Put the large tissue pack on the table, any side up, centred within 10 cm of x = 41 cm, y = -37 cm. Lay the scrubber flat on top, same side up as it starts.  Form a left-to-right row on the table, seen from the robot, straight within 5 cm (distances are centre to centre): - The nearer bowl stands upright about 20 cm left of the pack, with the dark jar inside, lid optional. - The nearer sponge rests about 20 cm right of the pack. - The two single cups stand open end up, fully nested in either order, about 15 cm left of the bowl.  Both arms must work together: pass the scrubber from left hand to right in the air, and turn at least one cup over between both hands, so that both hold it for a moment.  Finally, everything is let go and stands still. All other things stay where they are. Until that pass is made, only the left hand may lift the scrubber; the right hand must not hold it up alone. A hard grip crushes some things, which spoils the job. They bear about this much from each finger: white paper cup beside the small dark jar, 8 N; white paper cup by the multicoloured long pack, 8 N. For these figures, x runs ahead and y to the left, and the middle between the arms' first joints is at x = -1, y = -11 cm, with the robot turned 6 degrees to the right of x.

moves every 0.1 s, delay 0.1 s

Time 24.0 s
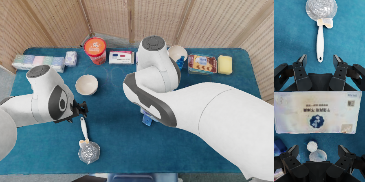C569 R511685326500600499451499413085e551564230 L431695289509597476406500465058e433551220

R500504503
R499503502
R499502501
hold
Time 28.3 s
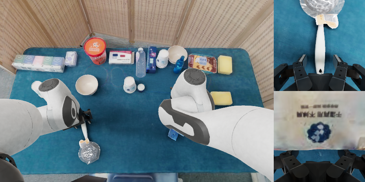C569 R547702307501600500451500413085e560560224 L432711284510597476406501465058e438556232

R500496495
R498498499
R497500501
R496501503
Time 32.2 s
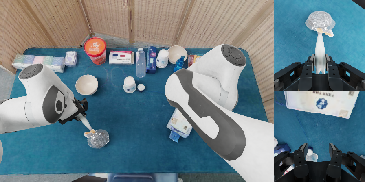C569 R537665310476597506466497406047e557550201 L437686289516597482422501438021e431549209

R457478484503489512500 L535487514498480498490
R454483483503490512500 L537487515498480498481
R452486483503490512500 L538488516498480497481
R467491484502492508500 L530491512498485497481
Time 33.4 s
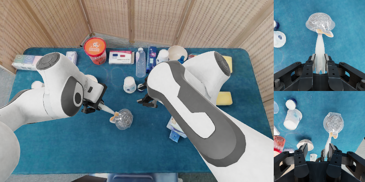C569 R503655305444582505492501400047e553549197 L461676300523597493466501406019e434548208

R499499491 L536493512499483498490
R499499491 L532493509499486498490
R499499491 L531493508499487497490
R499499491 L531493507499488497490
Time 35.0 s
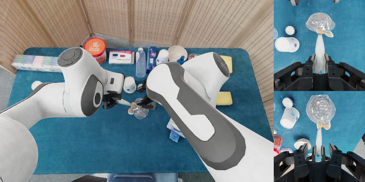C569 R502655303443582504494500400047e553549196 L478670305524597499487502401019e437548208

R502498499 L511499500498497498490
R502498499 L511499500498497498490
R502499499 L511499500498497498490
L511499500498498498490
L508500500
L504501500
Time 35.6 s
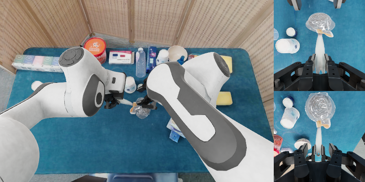C569 R502655303443582504494500400047e553549196 L480669305525597499489502401019e437548208

L501502500
L500503500
L500503500
L500502501
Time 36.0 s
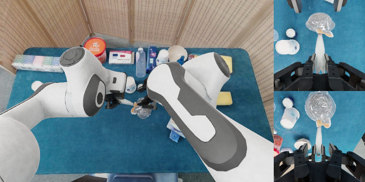C569 R502655303443582504494500400047e553549196 L480669304525597499490501401019e437548208

L500502501
L500502501
L500502502
L500502502
L501502502
L501503501
L501503501
R497505500500500502500 L501503501
R495510500500500503500 L500503501
R489522501500499507500 L500503501
R485533503500498510500 L500503501
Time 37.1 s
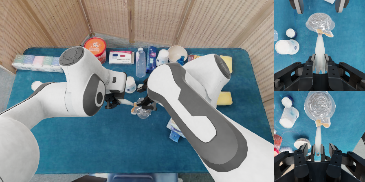C569 R502655302442581504494500400047e553549196 L480669304525597498490501401019e437548208

R481543506500498512500 L500503502
R479550510500498512500 L500503502
R477550511500499509500 L500503502
R475546512500500505500 L501503502
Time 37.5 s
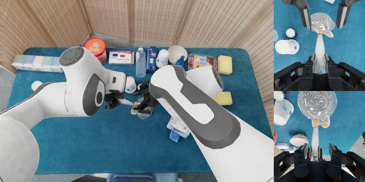C569 R497664300432574503496501400047e553551202 L480669304525597498490501401019e437548208

R476535513 L501503502
R476524513 L501502502
R480515514 L500502502
R485510513 L500502502
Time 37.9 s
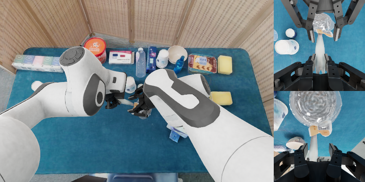C569 R492674300431572502497500400047e553553211 L480669304525597498490501401019e437548208

R490507513 L500502501
R493506512
R494506512
R494506511
R494506511500501501460
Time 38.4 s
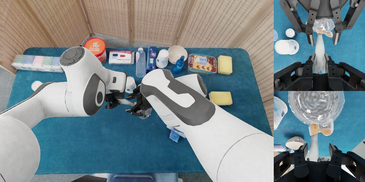C569 R491674301431572502497500400047e552554212 L480670304525597498490500401019e437549208

R494507511500501501460
R494506511500501501460
R493507510500500501472 L500500503
R492506506499499501487 L499499506
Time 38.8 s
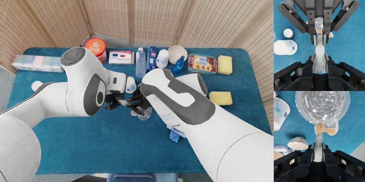C569 R491674302431572504496501400014e553554212 L481670303525597496489499401019e437549209

R492506505499499501486 L500499505
R492507505499499501486 L500499505
R492507505 L500499505
R492507505 L500499505
R492507505 L500499505
R492507504 L500499504
R492507504 L500500504502500500528
R493506502 L501499503502500500528
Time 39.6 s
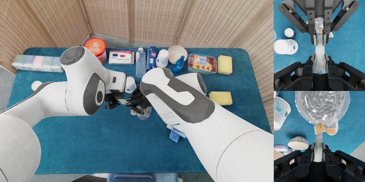C569 R490675303431572504496501400014e553554213 L480670304525597497490499401019e437549209

R495505502 L502498502502500500528
R496504502 L502498499501500500519
R499501504 L501500496500500500507
R500500506 L501502495
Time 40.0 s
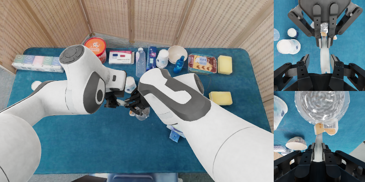C569 R489676302431572502497500400014e552555214 L480669306525597498490501400047e437549209

R500499506 L501502494
R500499506 L501502494
R501499506 L501502494
R501499506 L501502494
R501499506 L501502494
R501499506 L500502494
R501499506 L498494495
R501500505 L495485495
R501501504 L487473497501502500500
R501501503 L478461498502504501500
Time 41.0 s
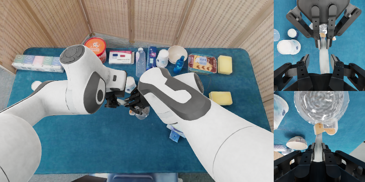C569 R489676303430572502497500400014e552555215 L481669306526597499490501401047e437549209

R501502502 L471454498502505501500
R506498501 L458464500503509502500
R511495500 L448478502505512503500
R516492498 L442492503506514504500
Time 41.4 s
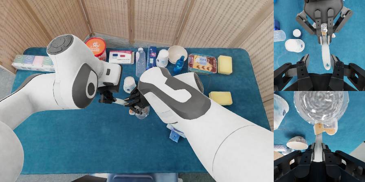C569 R489676303430572502497500400014e552555215 L477661308527596500487503401047e435548205

R514491497 L454499499504511504500
R518487494501495498490 L455504498503511505500
R522484491503491495490 L455507499504512505500
R526480490504488493490 L449509501505514505500
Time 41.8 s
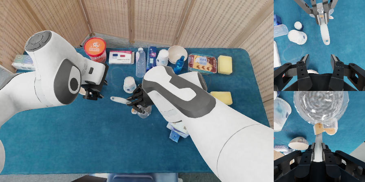C569 R491675304430571503496500400014e553555215 L465659312526597503476509403047e433548204

R522482491503490494490 L457508501504511505500
R524482490504489493490 L454510503505511505495
R526483489504488492490 L453512506505512505495
R529484488504486491490 L449514508506514506500
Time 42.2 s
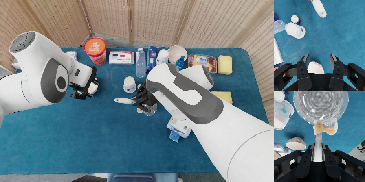C569 R496672303434575499506504400014e554554212 L454661313525597504466513407046e431548204

R524486489503490493490 L457513506504511505500
R525486489503489493490 L456513506504511506500
R527488488504488492490 L455513508505512506500
R531487487504486490490 L450514510506514506500
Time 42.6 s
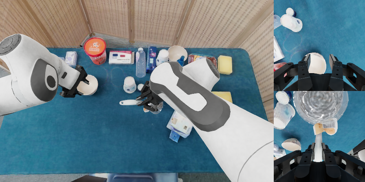C569 R503669302440580494519507402014e555553209 L442664316524597507454518413042e431548207

R525488489504489492490 L458511508504511505500
R526488489504489492490 L458515509504511504500
R528490489504488492490 L460519511504512504500
R532491487504486491490 L457523514505513504500
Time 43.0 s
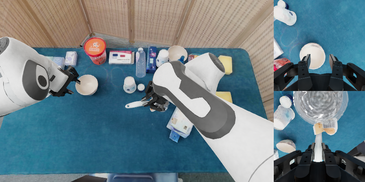C569 R509668301446584491531510405013e555552206 L431668318521597510444521420042e430549210

R527491489503490493490 L466520512504510503500
R529492489503489492490 L474528512504510503500
R531492488504487491490 L482535512505511503500
R533493487504486490490 L487541512505513503500
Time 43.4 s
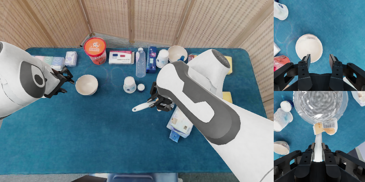C569 R516667299453587488542511410013e556551205 L422674321520597513435524428042e431550217

R539493486506483489490 L491542510504512503500
R544493485507481487490 L495539508503510503500
R548494484507479486490 L498525507502507502500
R550496482507479485490 L498513506501504501500
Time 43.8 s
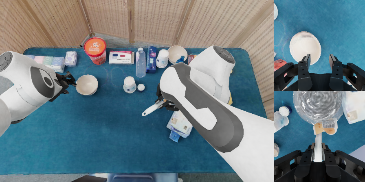C569 R525667298464592486558511420013e556551203 L420686323519597516427525437042e433553226

R550500480507478485490 L497503504
R549503479508478485490 L496497504
R548508480508478485490 L496496502
R547511481509478485490 L497497501
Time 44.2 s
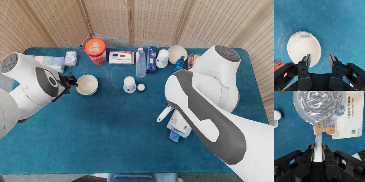C569 R538668296479597486576508436013e556550200 L420688325519597515425524438042e434554229

R535508484507485489490 L498498500
R530510485506489491490 L498498500
R528510486505492493490 L498498500
R528510487504493493490 L498498500
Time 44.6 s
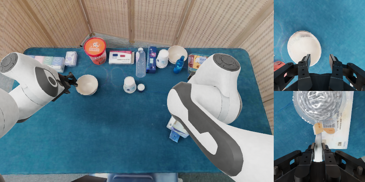C569 R547673294489599489586504449013e557550198 L420688325519597516425524438042e434554229

R526509488504494494490 L499498500
R522506489503496495490
R519505491503497495490 L501499499
R517504492502498496490 L502499499
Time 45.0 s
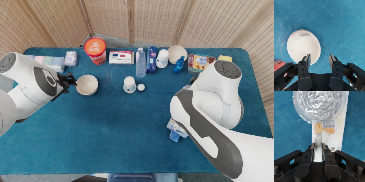C569 R552676292493599491588502453013e557550198 L419688325519597516425525439042e434554229

R516504492502499497490 L502499498
R516505492502499497490 L501499498
R516505493502499497490 L501499498
R515505493501499497490 L501499498
